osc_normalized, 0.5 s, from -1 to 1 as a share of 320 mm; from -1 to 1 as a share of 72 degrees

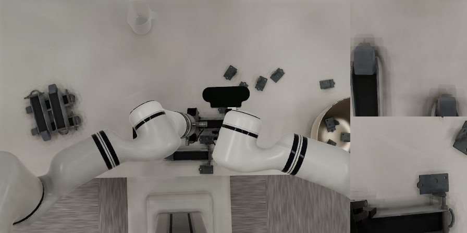R 258 -134 27, -5 -17 -98, 0 -99 17, 12. L 291 -47 22, 1 -31 -95, 100 0 0, 30. Camera 295 20 720, 3 0 -100, -2 -100 0

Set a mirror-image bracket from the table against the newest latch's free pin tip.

[-0.001, 0.002, 0.002, -0.002, 0.001, -0.002, 0.16, 0.000, 0.000, 0.000, 0.000, 0.000, 0.000, 1.00]
